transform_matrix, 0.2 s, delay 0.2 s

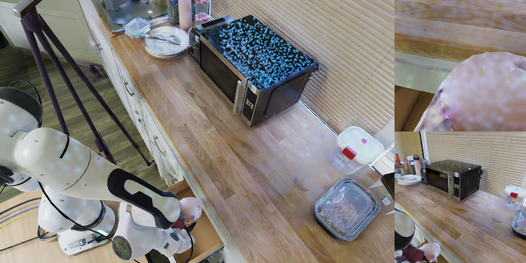R 302 -202 -11, 65 16 -74, 23 -97 0, 76. Camera 178 -485 983, 30 49 -82, 85 -53 0
matrix: 0.724 0.235 0.648 0.302 0.172 -0.972 0.160 -0.202 0.668 -0.005 -0.744 -0.011; gripper: 0.076

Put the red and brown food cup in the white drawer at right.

matrix: 0.731 0.164 0.663 0.304 0.121 -0.987 0.110 -0.204 0.672 -0.001 -0.741 -0.076; gripper: 0.069
